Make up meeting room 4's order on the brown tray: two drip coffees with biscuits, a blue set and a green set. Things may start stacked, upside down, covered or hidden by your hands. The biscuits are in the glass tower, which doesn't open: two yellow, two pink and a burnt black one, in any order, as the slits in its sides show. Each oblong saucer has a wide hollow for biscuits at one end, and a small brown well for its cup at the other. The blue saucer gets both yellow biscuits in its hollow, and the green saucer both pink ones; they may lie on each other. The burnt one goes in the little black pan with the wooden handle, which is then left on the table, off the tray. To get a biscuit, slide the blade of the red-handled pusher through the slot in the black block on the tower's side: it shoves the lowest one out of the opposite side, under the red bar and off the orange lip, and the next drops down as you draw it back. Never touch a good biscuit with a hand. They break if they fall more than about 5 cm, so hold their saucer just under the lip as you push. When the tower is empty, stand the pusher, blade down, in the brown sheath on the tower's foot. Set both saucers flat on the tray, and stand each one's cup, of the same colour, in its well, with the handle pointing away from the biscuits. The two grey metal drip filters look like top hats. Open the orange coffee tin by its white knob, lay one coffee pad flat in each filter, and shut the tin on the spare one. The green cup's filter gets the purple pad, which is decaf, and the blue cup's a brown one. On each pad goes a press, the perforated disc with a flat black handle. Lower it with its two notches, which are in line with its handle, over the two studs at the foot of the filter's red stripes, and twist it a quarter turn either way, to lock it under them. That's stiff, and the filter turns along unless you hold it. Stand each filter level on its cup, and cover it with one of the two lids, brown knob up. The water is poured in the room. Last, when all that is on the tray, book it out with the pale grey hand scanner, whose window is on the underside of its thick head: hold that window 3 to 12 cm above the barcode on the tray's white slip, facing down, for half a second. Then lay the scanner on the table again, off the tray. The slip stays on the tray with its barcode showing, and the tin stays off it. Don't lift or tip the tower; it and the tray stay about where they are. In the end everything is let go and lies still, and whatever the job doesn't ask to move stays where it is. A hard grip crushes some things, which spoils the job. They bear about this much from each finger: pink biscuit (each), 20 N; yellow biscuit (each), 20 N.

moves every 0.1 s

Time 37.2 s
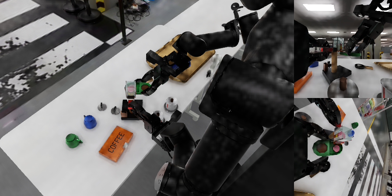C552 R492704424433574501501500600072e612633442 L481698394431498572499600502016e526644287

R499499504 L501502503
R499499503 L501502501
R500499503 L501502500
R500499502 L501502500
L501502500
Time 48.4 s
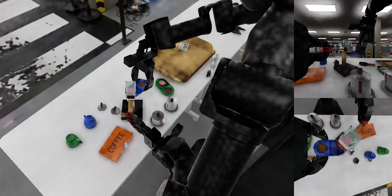C552 R491708429482597481431501573072e579618442 L481699376431499573500600501016e524638274

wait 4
R499498502 L500500503
R498497504501500501490 L500500506
R498496505 L500500512
R499495505501499500490 L500501517
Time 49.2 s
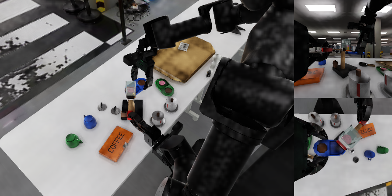C552 R490706430481597483431500573072e579618443 L481699380431499572500600502016e525639276

R499496503 L500501520
L500501520
L500501519
L500501518
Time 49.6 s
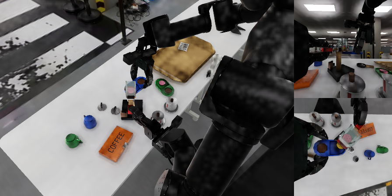C552 R490706431481597483431499572072e579617443 L481698387431498572500600502016e525642282

R501501500 L500501515
R501501502 L500502513
R501501507 L500502511
R501500510 L500502511
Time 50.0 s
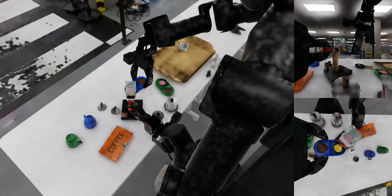C552 R490706432481597483431500572072e579617444 L481698392431498572499600502016e526643285

R500500510 L500502508
R500500507 L500502506
R500500503 L500502503
L500502501
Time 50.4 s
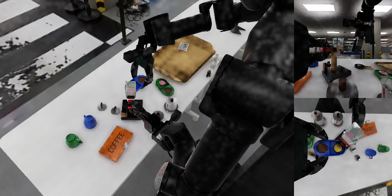C552 R490706435481597483431499572072e579616444 L481698394431498572499600502016e526644287

L501502501
L501502501
L501502501
L501502501
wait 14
L501502497
L501502495
L501502488
L500502482
L499502478
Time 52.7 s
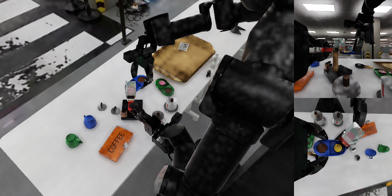C552 R490706435481597483431499572072e579616444 L481698391432498573499600502016e525643284

L498502477
L498502476
L498501476
L498501477
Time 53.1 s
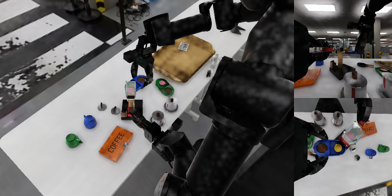C552 R490706435481597483431499572072e579616444 L481698382432498573500600502016e525640278

L498501479
L499501484
L499501488
L499500493
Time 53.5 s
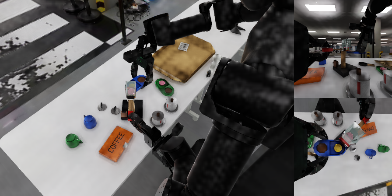C552 R490706435481597483431499572072e579616444 L481699377432499573500600502016e524639275

L498500496
L498500498
L498500498
L498499498
L498499498
L499500498
hold
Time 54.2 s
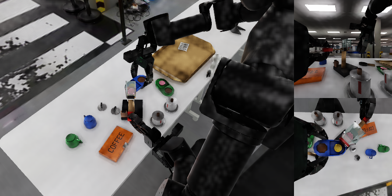C552 R490706435481597483431499572072e579616444 L481699377431499573500600501016e524638275

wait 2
R500500498 L499500503
R500500496 L500500506
R500500492499500500490 L500500512
R499501489 L501499518
R499502490 L501499521
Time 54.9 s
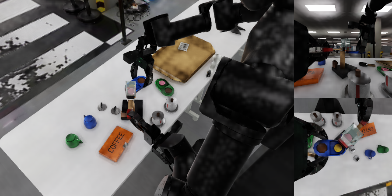C552 R490706433481597482431500572072e579617444 L480699381431499572500600501017e525640277

R500501491 L502499522
R500501495 L502500521
R500501497 L502500519
R500501500 L502500516
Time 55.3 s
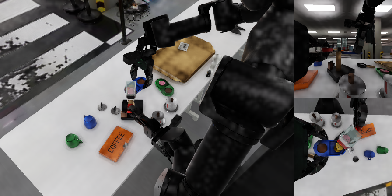C552 R490706431481597482431500572072e579617443 L480698388431498572499600501016e525642283

R500500502 L502500515
R501500506 L502501514
R501500509 L502501513
R500500509 L502501509
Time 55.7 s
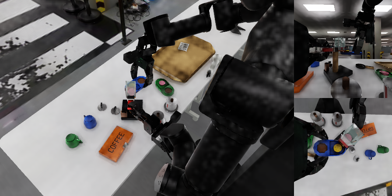C552 R490706433481597482431500572072e579617444 L480698393431498572499600502016e525643286

R500500506 L503501507
R500500502 L503501504
L503501503
L502501502
L502501502
L502501502
L502501502
L502501501
L502501501
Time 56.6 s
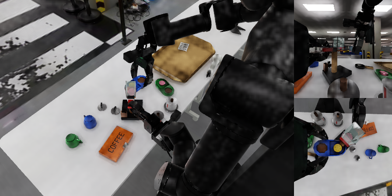C552 R490706434481597482431500572072e579616444 L480698394431498572499600501016e525644287

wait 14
R500500503 L501501498
R500500505 L501501496
R501500511 L501501489
R502500514500501500490 L500501483
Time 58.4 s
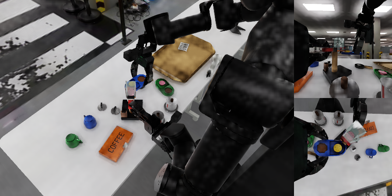C552 R490706437481597482431500572072e580616445 L481698392432498573500600502016e525643285

R511503521500508500490 L499501478
R518505523500513500490 L498501477
R531510525499520499490 L498501476
R537511524499526500490 L497501477
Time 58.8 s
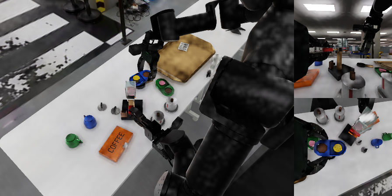C552 R498708448478597487449500586072e588619447 L481699384432499573500600502016e525641279

R542512526499529500490 L497501478
R542512524499529500490 L497500479
R542512524499529500490 L497499484
R542513524498529500490 L497499489
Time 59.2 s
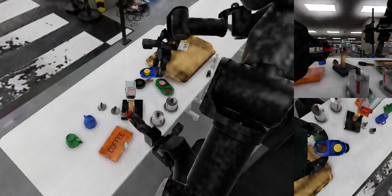C552 R515712460474597498489499599072e602629445 L481699378432499573500600501017e524639275

R543513525498530500490 L497499494
R542513525499530500490 L497498497
R541513522498530500490 L497498498
R542513524498530500490 L497498498
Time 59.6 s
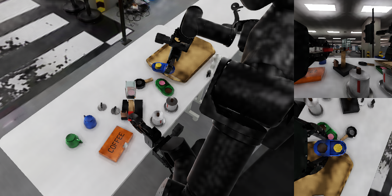C552 R531717472476597508531499595072e610638435 L481699377432499573500600501017e524638274

R543513525499530501490 L497498498
R544513525499530501490 L497498498
R544514524498530500490e502511475 L498498498
R543513526499531500490e496508479 L499499499
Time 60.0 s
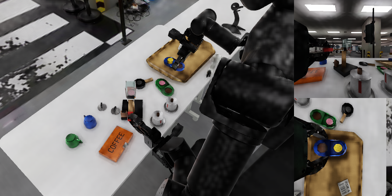C552 R548721483481597518567499574072e611644424 L481699377431499573500600501017e524638274

R544513527499531500490
R543513525498530501490
R537514522499526500490
R531514520500523500490
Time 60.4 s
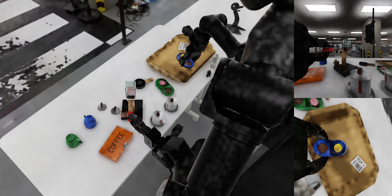C552 R565726494490597524590499543072e608645418 L481699377431499573500600501016e524638274

R518514511499515501490
R511514507499509501490e506500505
R504511503500504500490e511500506
R507509501
